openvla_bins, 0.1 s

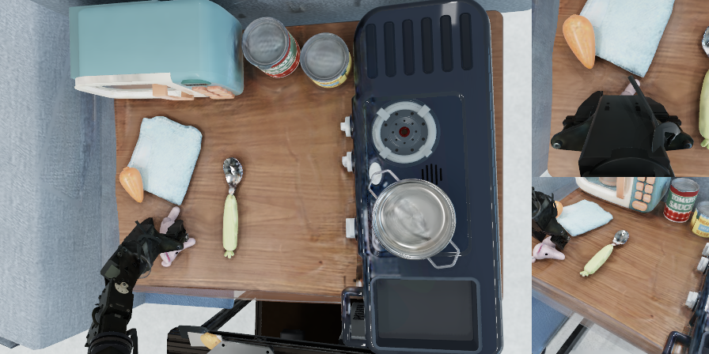R -158 81 801, 20 -43 88, 96 -7 -26, 41. Camera 750, -26 1 -97

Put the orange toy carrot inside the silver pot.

126 127 115 128 128 130 212
